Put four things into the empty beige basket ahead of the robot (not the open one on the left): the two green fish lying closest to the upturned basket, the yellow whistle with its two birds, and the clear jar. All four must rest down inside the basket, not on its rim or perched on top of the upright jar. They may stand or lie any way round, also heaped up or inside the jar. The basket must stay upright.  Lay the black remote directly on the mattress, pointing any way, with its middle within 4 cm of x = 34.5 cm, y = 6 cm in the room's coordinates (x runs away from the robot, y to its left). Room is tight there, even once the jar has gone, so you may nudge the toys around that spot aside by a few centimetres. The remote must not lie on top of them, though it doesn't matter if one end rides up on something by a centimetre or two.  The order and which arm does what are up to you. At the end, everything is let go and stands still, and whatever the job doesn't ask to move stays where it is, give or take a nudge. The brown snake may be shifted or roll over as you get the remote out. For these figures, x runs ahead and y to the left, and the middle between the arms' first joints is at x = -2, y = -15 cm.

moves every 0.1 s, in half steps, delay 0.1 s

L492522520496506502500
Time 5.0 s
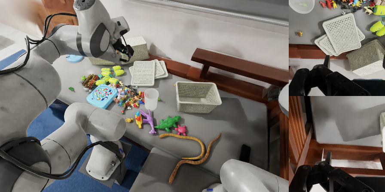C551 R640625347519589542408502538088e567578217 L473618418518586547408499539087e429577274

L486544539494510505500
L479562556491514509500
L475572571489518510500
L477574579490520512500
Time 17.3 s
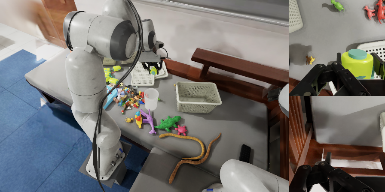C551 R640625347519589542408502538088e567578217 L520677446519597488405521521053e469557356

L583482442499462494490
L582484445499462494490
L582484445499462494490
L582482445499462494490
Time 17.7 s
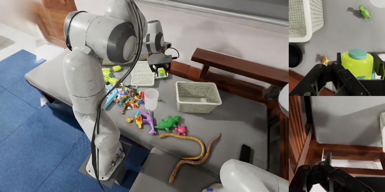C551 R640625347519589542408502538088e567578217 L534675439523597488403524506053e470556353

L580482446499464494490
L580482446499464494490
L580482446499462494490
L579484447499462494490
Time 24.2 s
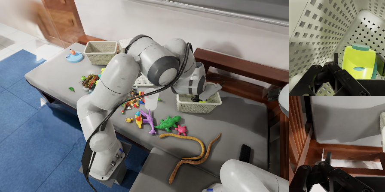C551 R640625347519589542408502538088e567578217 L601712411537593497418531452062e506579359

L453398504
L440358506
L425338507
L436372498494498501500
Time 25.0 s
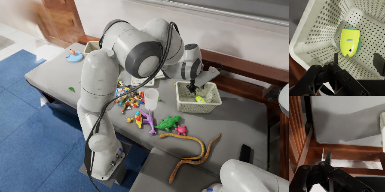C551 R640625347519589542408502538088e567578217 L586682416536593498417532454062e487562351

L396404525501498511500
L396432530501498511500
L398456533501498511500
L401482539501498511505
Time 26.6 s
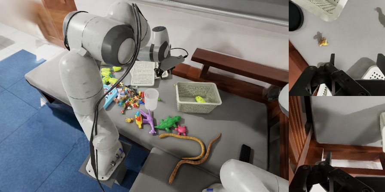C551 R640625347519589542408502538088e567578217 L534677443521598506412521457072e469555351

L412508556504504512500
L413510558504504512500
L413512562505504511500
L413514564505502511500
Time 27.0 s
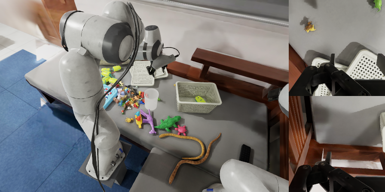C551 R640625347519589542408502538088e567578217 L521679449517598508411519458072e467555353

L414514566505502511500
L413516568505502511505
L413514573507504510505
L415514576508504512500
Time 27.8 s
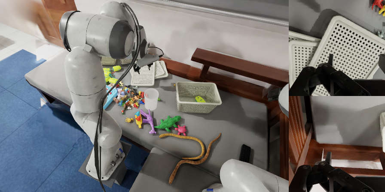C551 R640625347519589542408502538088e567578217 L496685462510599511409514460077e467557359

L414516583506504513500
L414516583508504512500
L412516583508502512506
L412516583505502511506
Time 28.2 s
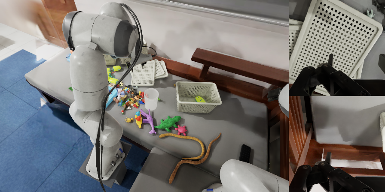C551 R640625347519589542408502538088e567578217 L486687469506599514408511462077e467559363

L413516580505502511500
L414516582505502511500
L414518582507502510500
L415518581507502510500
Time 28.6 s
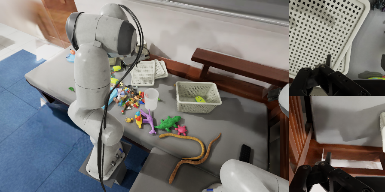C551 R640625347519589542408502538088e567578217 L473689477502599516407508463083e467562368

L415518581507502510500
L415518581506502508500
L415518581506502508500
L419518579506502508505
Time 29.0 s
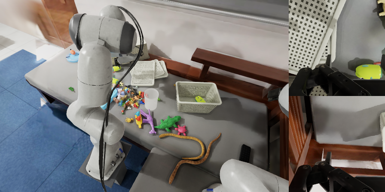C551 R640625347519589542408502538088e567578217 L459692485497598519407504465083e467566375

L429518572505500506505
L441516565504500504500
L454514559
L463510552504500503500
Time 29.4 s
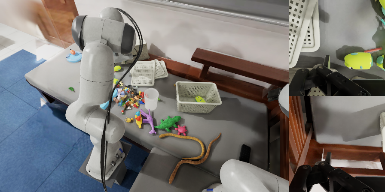C551 R640625347519589542408502538088e567578217 L449694492494598521406501465087e466569380

L470508547
L480506539
L483506538
L484506535503500501500
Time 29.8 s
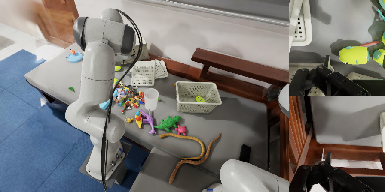C551 R640625347519589542408502538088e567578217 L446695494492597521406500465087e466571382

L482506536
L480506535
L478504536
L482504531
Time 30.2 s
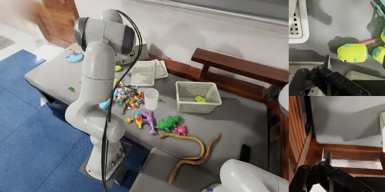C551 R640625347519589542408502538088e567578217 L444696496491597522406500465087e466572383

L488502529
L495502525
L497502524
L498502523
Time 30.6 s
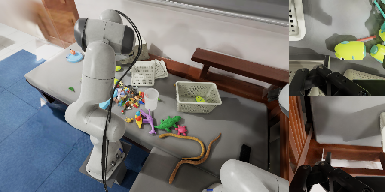C551 R640625347519589542408502538088e567578217 L443696497491597522406499465087e465573384

L497502524
L496502522
L496502522
L496502522
L496502522
L496502522
L496502520
L497502513
L499502507
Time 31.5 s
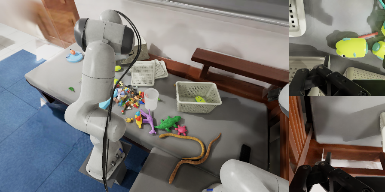C551 R640625347519589542408502538088e567578217 L442696499492597523406500465087e465574385

hold
hold
hold
hold
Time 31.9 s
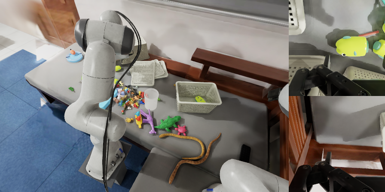C551 R640625347519589542408502538088e567578217 L442696500492597523406500465087e464575386

L503498496
L503498496
L503498496
L501498497
L501498497
L500500496
L496502493502518504500
L493504490504534504500
L489506488508544507500
L485506483511550508500
L487504478511552508500
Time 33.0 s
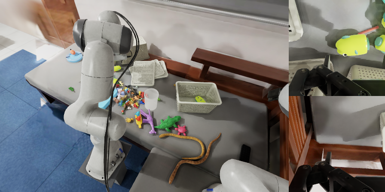C551 R640625347519589542408502538088e567578217 L441698501493596526401498484087e461575387

L492500475511554508500
L494498474511554508500
L494496474511554508500
L494498474511554508500
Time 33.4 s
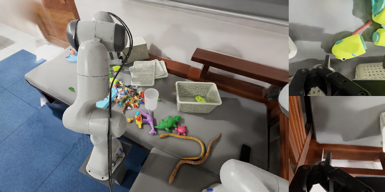C551 R640625347519589542408502538088e567578217 L439701500498595532401494511087e455574387

L494498474512554510500
L496502475512554510500
L496504475512554510500
L500506478512554510500
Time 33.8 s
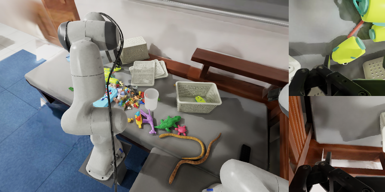C551 R640625347519589542408502538088e567578217 L438702499504593536408490537087e448574386

L500506482510554511500
L502510486510554511500
L504514491510554511500
L506518495513554512500
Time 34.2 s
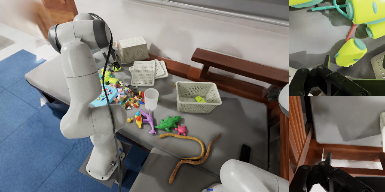C551 R640625347519589542408502538088e567578217 L437703498511592538422484560087e439574385

L507522496511554512500
L508532498510542511500
L508536503506530508500
L510538506505520506500
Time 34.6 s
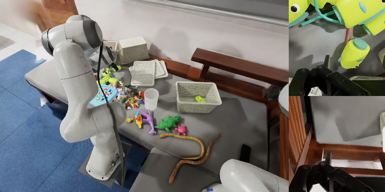C551 R640625347519589542408502538088e567578217 L438705498517591539437479575087e433576386

L512534510503514505500
L510526511503510505500
L507522510503506505500
L507522510503504505500
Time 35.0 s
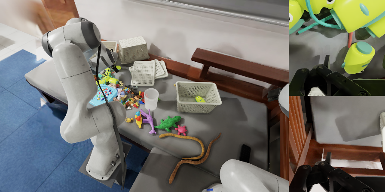C551 R640625347519589542408502538088e567578217 L439709499518590539441478578087e431579388

L506524508502504504500
L509526509
L508522507
L507516505
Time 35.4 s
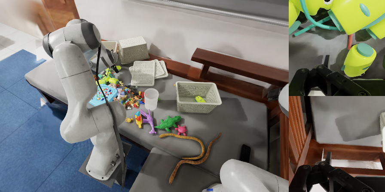C551 R640625347519589542408502538088e567578217 L439711500518590539442478578087e430580389

L506512504
L506508504503502505500
L505508502503502505500
L507508501
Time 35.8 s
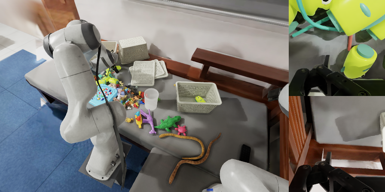C551 R640625347519589542408502538088e567578217 L439711501518590539442478578087e430581389

L507508501
L506510499
L506508499
L506508499
L506508499
L506508499
L506508499
L506508499
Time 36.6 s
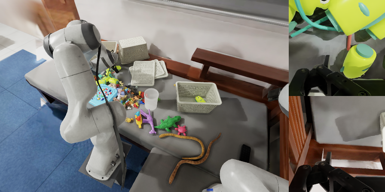C551 R640625347519589542408502538088e567578217 L439712501518590540443477579087e430581390

L505508497
L500504496
L497502495
L496500496
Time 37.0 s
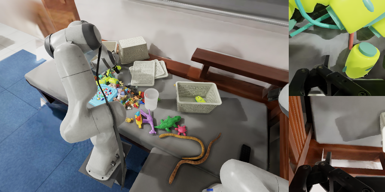C551 R640625347519589542408502538088e567578217 L440713501518590540444476579087e430582390

L496500496
L496500496
L496500496
L496500496
L496500496
L497500495
L500498496
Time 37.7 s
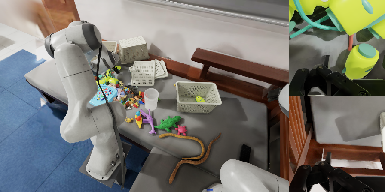C551 R640625347519589542408502538088e567578217 L440713501517590540443476579087e431582390

L500498496
L500498496
L500496496500500500460
L500494496500500500460
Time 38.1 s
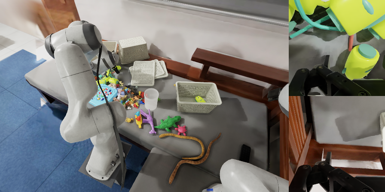C551 R640625347519589542408502538088e567578217 L440713501517590540443476579084e431582390

L500496496500500500460
L499496494500500500460
L499496494500500500460
L501498493497500499460
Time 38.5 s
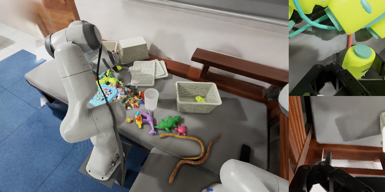C551 R640625347519589542408502538088e567578217 L440712502517590540443475579049e431582390

L500490487497500499460
L497482481497500499460
L492446457497500499460
L485410431
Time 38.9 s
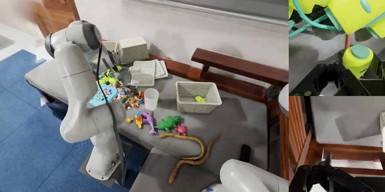C551 R640625347519589542408502538088e567578217 L439712501517590540443475579049e431580389

L487414435
L491434442
L501462453
L509484464494502496490
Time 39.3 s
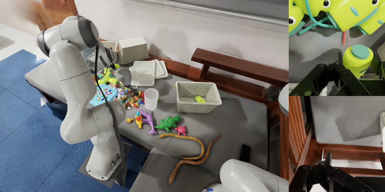C551 R640625347519589542408502538088e567578217 L436702496515590542443473578049e431574383

L512492474495500494490
L510494479495500494490
L507490483496500496490
L507490483496500496490
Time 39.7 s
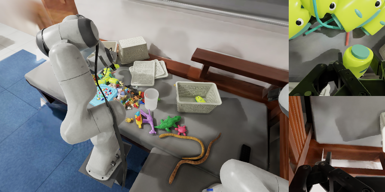C551 R640625347519589542408502538088e567578217 L437702495515590541443474578049e431573382

L507490483496500496490
L507490483496500496490
L507490483496500496490
L505490484497500495490
L506488486
L504490489
L502494490
L501496493
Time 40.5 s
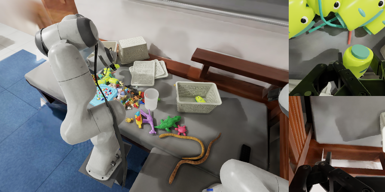C551 R640625347519589542408502538088e567578217 L438702494516590541442475578049e431572381

L501496493
L501496493
L502496495
L502496495
L502494495
L502494495
L502494495
L502496495
L502496495
L500496496
L500496496
L500498496
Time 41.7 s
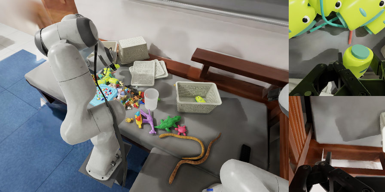C551 R640625347519589542408502538088e567578217 L438701494516590540442476578049e431572381

L500498496
hold
hold
hold
